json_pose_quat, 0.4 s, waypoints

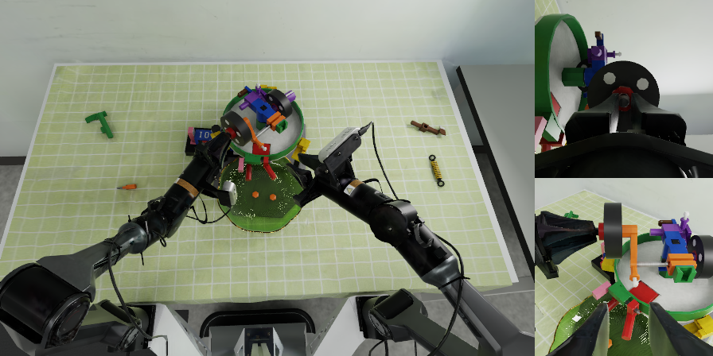R 284 -90 291, 67 59 -45, 66 -75 1, 26. L 373 63 241, 84 -54 -1, 1 0 100, 12. Camera -3 1 868, 41 -4 -91, -4 -100 3
{"right": {"position": [0.284, -0.090, 0.291], "rotation": [0.183, -0.795, -0.302, -0.493], "gripper": 0.026}, "left": {"position": [0.373, 0.063, 0.241], "rotation": [0.618, 0.624, 0.341, 0.336], "gripper": 0.012}}

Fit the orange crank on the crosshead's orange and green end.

{"right": {"rotation": [0.183, -0.795, -0.301, -0.494], "gripper": 0.027}, "left": {"position": [0.380, 0.054, 0.241], "rotation": [0.617, 0.625, 0.341, 0.336], "gripper": 0.000}}
